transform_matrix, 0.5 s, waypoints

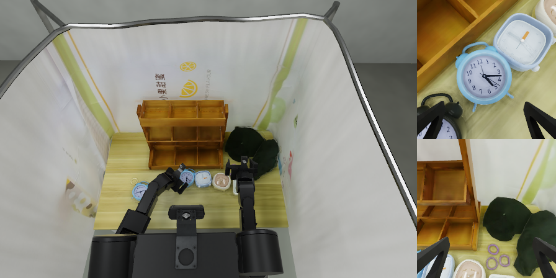R 446 -222 278, 93 2 -37, 2 -100 -1, 99. L 433 70 76, 38 -39 -84, -71 -71 1, 93. Camera -85 -39 1355, 52 -3 -85, -2 -100 3
right matrix: 0.369 0.023 0.929 0.446 0.002 -1.000 0.024 -0.222 0.930 -0.007 -0.369 0.278; gripper: 0.099
left matrix: 0.599 -0.707 0.377 0.433 -0.592 -0.708 -0.386 0.070 0.540 0.008 -0.842 0.076; gripper: 0.093

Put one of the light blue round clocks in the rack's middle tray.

right matrix: 0.523 -0.020 0.852 0.395 -0.017 -1.000 -0.013 -0.240 0.852 -0.007 -0.524 0.156
left matrix: 0.603 -0.706 0.371 0.452 -0.599 -0.708 -0.374 0.050 0.527 0.003 -0.850 0.035
